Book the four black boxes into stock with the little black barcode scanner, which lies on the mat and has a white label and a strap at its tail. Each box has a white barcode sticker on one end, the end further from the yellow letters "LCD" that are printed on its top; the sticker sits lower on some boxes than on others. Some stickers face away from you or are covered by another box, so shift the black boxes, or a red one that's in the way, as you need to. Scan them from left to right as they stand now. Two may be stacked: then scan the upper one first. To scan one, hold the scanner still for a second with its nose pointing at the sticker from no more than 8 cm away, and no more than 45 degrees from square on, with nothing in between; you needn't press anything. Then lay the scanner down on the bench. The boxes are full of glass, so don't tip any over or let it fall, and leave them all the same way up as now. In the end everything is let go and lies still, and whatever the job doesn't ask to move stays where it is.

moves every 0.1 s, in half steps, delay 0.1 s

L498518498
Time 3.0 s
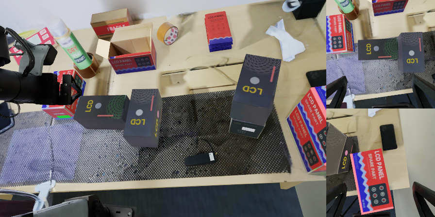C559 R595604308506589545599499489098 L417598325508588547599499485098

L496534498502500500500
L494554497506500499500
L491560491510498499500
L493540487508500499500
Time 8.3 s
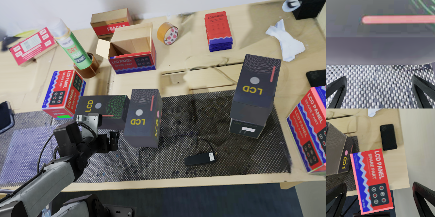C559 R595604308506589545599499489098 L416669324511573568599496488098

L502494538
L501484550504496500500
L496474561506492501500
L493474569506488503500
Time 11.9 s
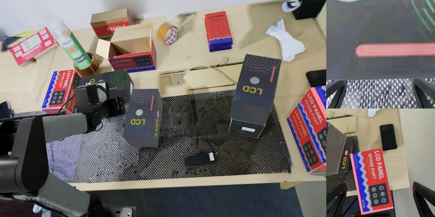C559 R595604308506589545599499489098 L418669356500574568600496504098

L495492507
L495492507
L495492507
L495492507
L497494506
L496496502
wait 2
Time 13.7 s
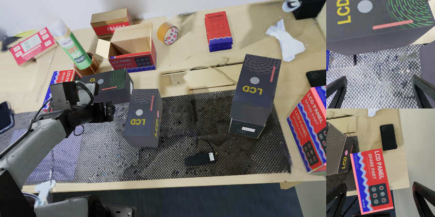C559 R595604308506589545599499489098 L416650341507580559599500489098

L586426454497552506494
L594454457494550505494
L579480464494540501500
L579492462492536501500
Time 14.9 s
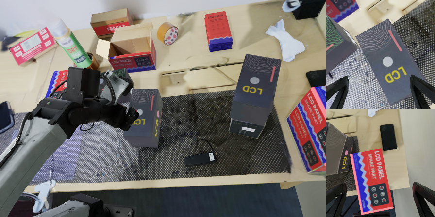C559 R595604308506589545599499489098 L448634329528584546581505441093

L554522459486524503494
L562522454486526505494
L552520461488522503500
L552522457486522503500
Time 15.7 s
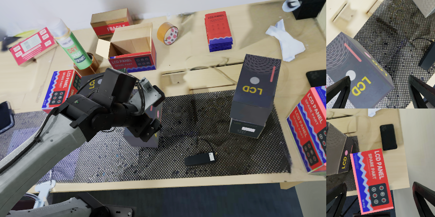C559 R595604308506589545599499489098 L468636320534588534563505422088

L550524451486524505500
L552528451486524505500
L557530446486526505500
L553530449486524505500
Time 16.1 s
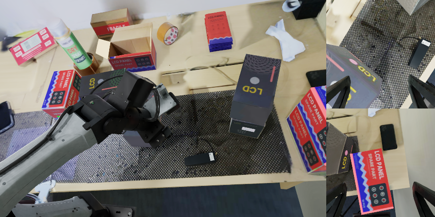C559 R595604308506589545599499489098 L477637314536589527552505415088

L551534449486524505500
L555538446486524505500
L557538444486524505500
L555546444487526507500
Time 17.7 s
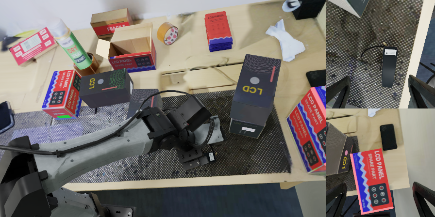C559 R595604308506589545599499489098 L500654300533594508518502402088

L501528468488514505500
L497524468486512503500
L495520472488510503500
L495518472488510501500
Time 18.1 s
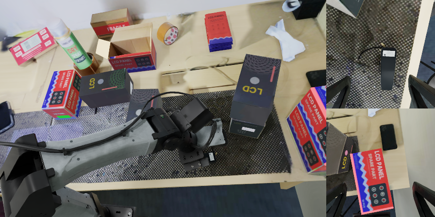C559 R595604308506589545599499489098 L501655300532595507515502401088

L496518474488508503500
L496518474488508503500
L496518474488508503500
L496518474488508503500
L496516474488508501500
L496516474488508501500
L494516476490506503500
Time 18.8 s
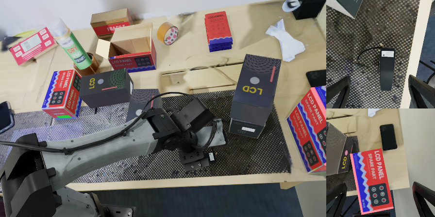C559 R595604308506589545599499489098 L502656299532595506514501401088

L492516479490506503500
L492516479490506503500
L492516479490506503500
L492516481492506503500
L492516481492504503500
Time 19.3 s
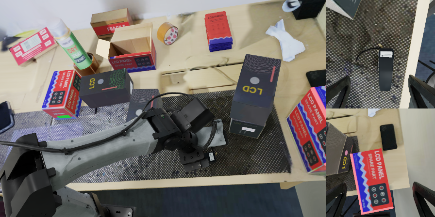C559 R595604308506589545599499489098 L502656299533594505513500401088

L492516481492504505500
L492516481492504505500
L492516481492504503500
L492516481492504503500
L490516481492504503500
L490516481492504503500
L492516481492504503500
L490516481492504503500
L490516481492504503500
L492530481492504503500
L494544480492506503500
L492564479491506507500
L483580471489506511500
L479582468487506511500
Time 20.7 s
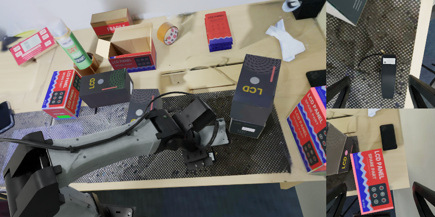C559 R595604308506589545599499489098 L505658301536593506513502401088

L477564468487506511500
L477556470489506509482
L479552470489506507482
L477554468489506509492
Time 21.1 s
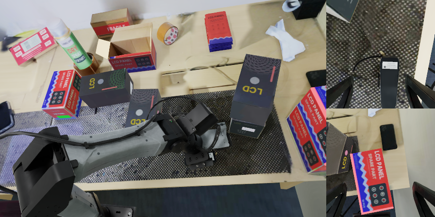C559 R595604308506589545599499489098 L506664301535593506513502401075

L475556466489506511500
L475554468489506509500
L475552468489506509500
L473552468489506509500
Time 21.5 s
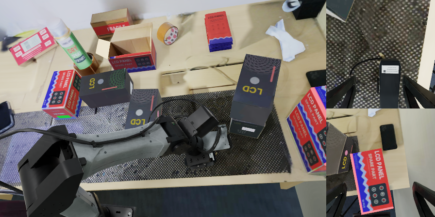C559 R595604308506589545599499489098 L506667300535593506512502401071

L473546468489506509500
L471542469489506509500
L473536468489506509500
L473534468489504509500
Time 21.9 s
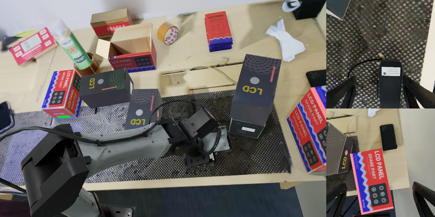C559 R595604308506589545599499489098 L506669300535594506512502401071

L473534468489504509500
L473534468489504509500
L473534468489504509500
L473534468489504509500
L479526474491504507500
L488516483492504505500
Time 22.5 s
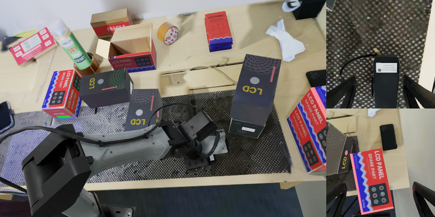C559 R595604308506589545599499489098 L504672298532595503511499401071

L493506491
L495504494
L496502496
L496502496
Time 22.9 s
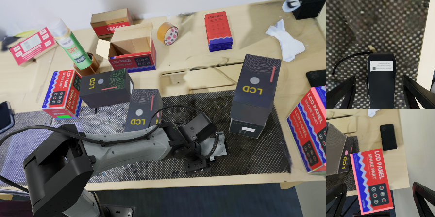C559 R595604308506589545599499489098 L503673297532595501510497401071

L496502496
L496502498
L496502498
hold
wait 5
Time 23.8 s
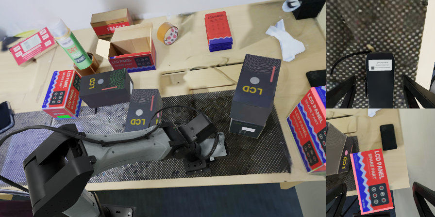C559 R595604308506589545599499489098 L503673297531595500509497400071

hold
L498500500500498500460
L498500500500498500460
L498500500500498500460
L498500500500498500468
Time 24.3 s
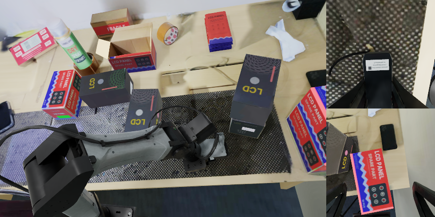C559 R595604308506589545599499489098 L503673296531595500509497400032

L498500502500498500469
L498500502500498500469
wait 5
L498472502500496500490
L496444504498494498490
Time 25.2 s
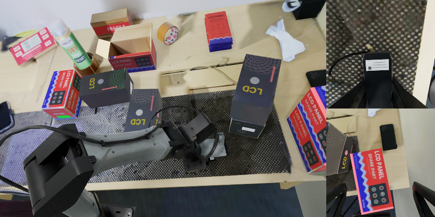C559 R595604308506589545599499489098 L503673296531595500509497400032

L487410535496486496490
L491380571499480490490
L499362611504474482490
L515386589510484477490
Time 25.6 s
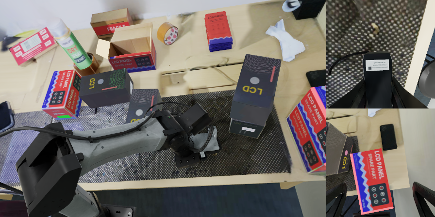C559 R595604308506589545599499489098 L495666299523597494518490402032

L510394587510486479490
L503392592507486485490
L502376620506480483490
L506384630509480485490
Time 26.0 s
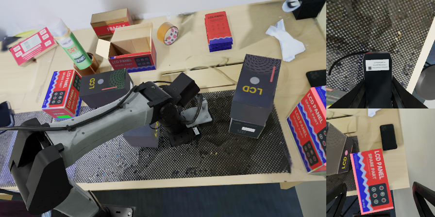C559 R595604308506589545599499489098 L493652312527596497529488405032

L504400620505480487490
L503412612505482489490
L500412608505482487490
L498416603507482487490
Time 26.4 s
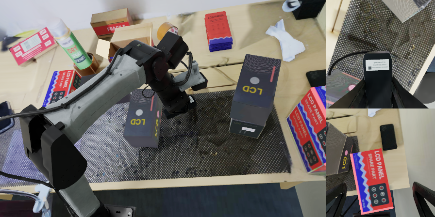C559 R595604308506589545599499489098 L491638330529596499541487410032

L493420597507482487490
L491426589507482487490
L488432584509482487490
L494450559509486489490
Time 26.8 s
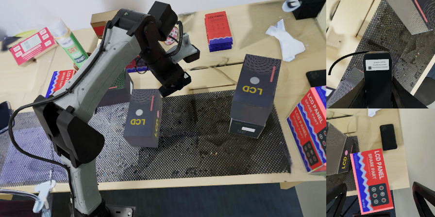C559 R595604308506589545599499489098 L489628344531595502550485414032

L499466534507492491490
L504476516505496491490
L505480514505498493490
L503480514505498493490
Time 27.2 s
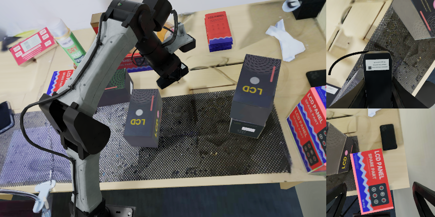C559 R595604308506589545599499489098 L488625349533594504553485416032

L503480514505498493490
L503480514505498493490
L501480514505498493490
L501480514505498493490
L501480514506498495490
L501480514506498495490
L501480514508498495490
L501482514508498495490
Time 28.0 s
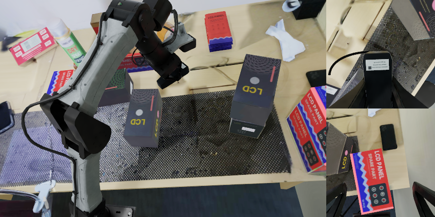C559 R595604308506589545599499489098 L488625349533594504552485416032

L501482514508498495490
L501482514508498495490
L501482514508498495490
L501482512508498495490
L499482512508498495490
L499484510506498495490
L497484508504498496490
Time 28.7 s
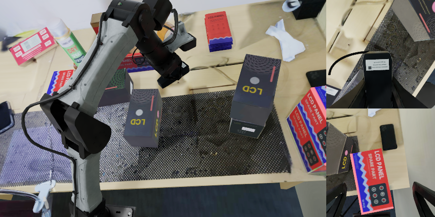C559 R595604308506589545599499489098 L489625349534594505552485416032

L497484508504498496490
L499484508504498496490
L499484508504498496490
L499484508504498496490
L499484508506498495490
L497494526505506491490
L494506543507514487490
L490524563510524483490
L491536575512532481490
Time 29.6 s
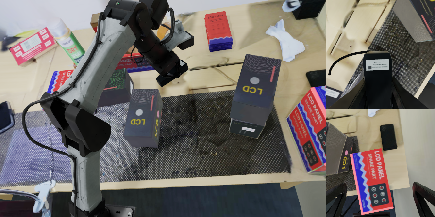C559 R595604308506589545599499489098 L487626353537593505550484415032

L496528559510532483490
L497528557512536481490
L500526560518538474490
L499516554518534476490
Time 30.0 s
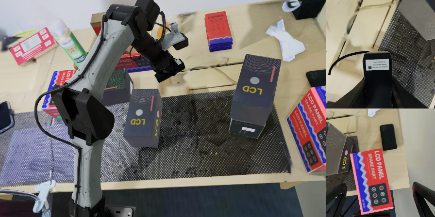C559 R595604308506589545599499489098 L485635363544590501538483409032

L493528549514536477490
L492536547516538474490
L495530535514534479490
L482536526510532481490
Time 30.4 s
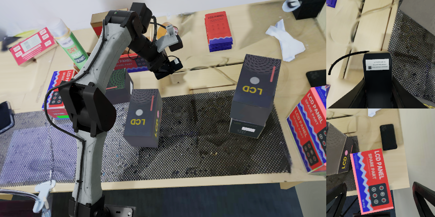C559 R595604308506589545599499489098 L482643370552585497522483404032

L474536521510530481490
L464540520508530479490
L453542513506526483490
L456540506505522485490
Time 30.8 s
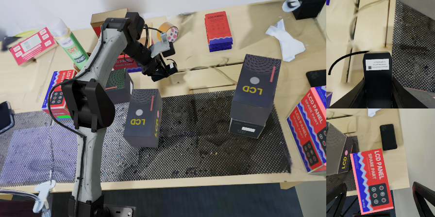C559 R595604308506589545599499489098 L476651373557582492509484402032

L464528497503518488490
L475520492501514490490
L479522492499510492490
L481520492497508492490
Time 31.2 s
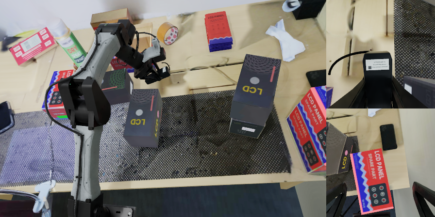C559 R595604308506589545599499489098 L470656374559580489502485401032

L481516494497506494490
L483512496497506494490
L483516494497506494490
L485518493497504494490
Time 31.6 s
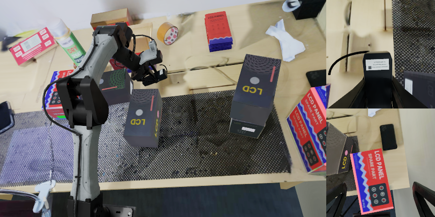C559 R595604308506589545599499489098 L467658373559580487499485401032

L485516495497504494490
L487510495497504494490
L492504499499502494490
L496504500499502494490
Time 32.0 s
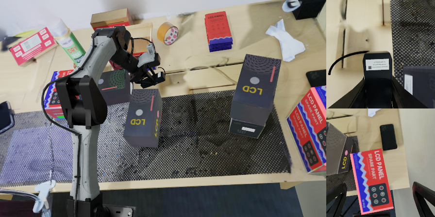C559 R595604308506589545599499489098 L465660372559580486498484401032

L500504498499502494490
L500502498499502494490
L500502498497500494490
L500500498497500494490
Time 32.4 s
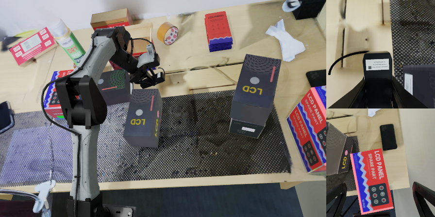C559 R595604308506589545599499489098 L464660372559579485497484401032

L500500498497500494490
L500500500499500494490
L500502500499500494490
L500500498497500494490
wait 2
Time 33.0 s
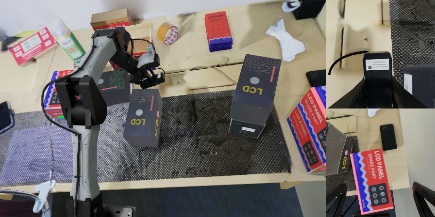C559 R595604308506589545599499489098 L464660372559579485497483401032

hold
hold
hold
hold
hold
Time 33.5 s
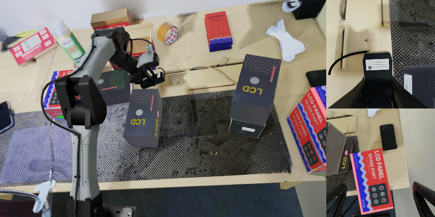C559 R595604308506589545599499489098 L464660372561578485497483401032

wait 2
L500498502
L498498502
L513490505
L525482508502496500490
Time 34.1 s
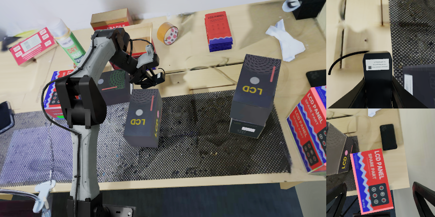C559 R595604308506589545599499489098 L464660372561578485497483402032

L549468511504492502490
L569456509502486502490
L591446507500480504490
L599440501499472506490
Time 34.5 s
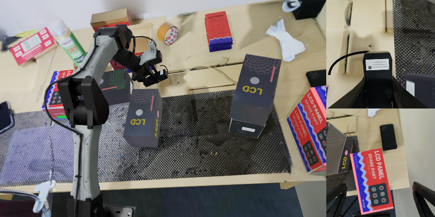C559 R595604308506589545599499489098 L469658374562578487501483401032

L581440502499470506490
L554444501497460510490
L536450501495454513490
L524462500491446515490
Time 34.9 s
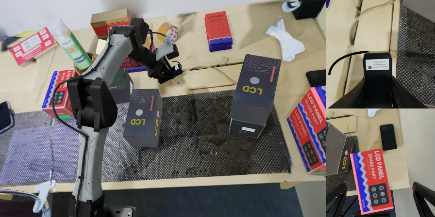C559 R595604308506589545599499489098 L482656375562578494514482403032

L520472500489444515490
L518482496489444515490
L518486494491442515490
L517484490493442515490
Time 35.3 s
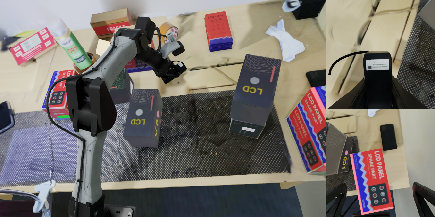C559 R595604308506589545599499489098 L486657377558582505538478410032

L517478490495442515490
L500476496497440514490
L482476504501440514490
L451486513505444514490
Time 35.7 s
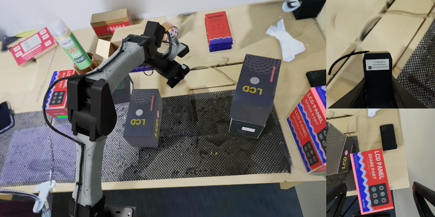C559 R595604308506589545599499489098 L488660376550585514561477424032

L435492518509452513490
L439492516509464513490
L437488516511472511490
L439482518513478511490
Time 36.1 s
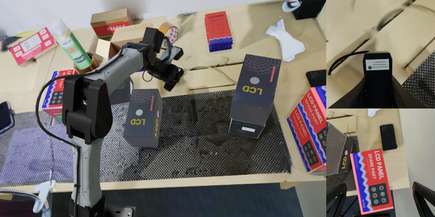C559 R595604308506589545599499489098 L483665377542588522575480437032

L445476513513482509490
L461470512513486507490
L467468509513488507490
L471466509513490507490
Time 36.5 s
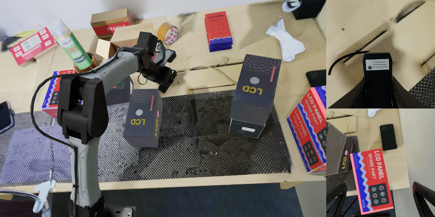C559 R595604308506589545599499489098 L476669378539589525579482441032

L469466509513490507490
L469466509515490507490
L469466509515492507490
L469468507513492507490
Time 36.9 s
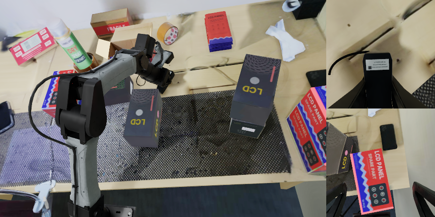C559 R595604308506589545599499489098 L474670378538589527580483442032

L473466509513492507490
L476464506513494507490
L480462506513494507490
L482462506513494507490
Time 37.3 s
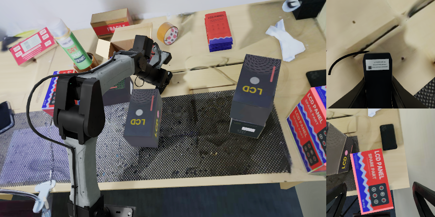C559 R595604308506589545599499489098 L472671379537589527581484443032

L484462506513494507490
L484462506511494507490
L484462506511494507490
L484462506511494507490
L485462508511494507490
L484462506511494505490
L485462508511494505490
L484462506511494507490
L484462506511494507490
L484462506511494505490
L486462505511496505490
L486462505511496505490
L486462505511496505490
L486462505511494505490
L486462505511494505490
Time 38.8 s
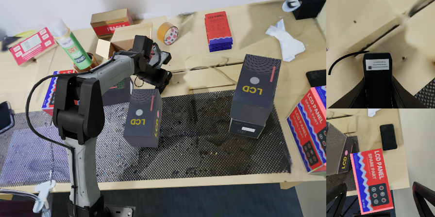C559 R595604308506589545599499489098 L472670379537589528581484443032

L486466505511496505490
L488474505509496505490
L488476503507496505490
L490476503509496505490
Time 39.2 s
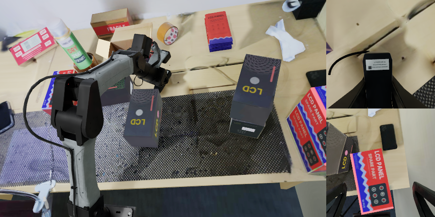C559 R595604308506589545599499489098 L471669379536588529581486443032

L490476503508496503490
L490476503506496503490
L490474505506496503490
L490474505508496503490
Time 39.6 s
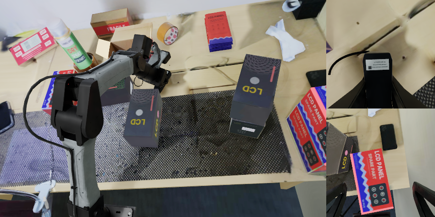C559 R595604308506589545599499489098 L471669379536589529581486444032

L490474505508496503490
L492474505508496503490
L490474505508496503490
L490474505508496503490
L490474505508496503490
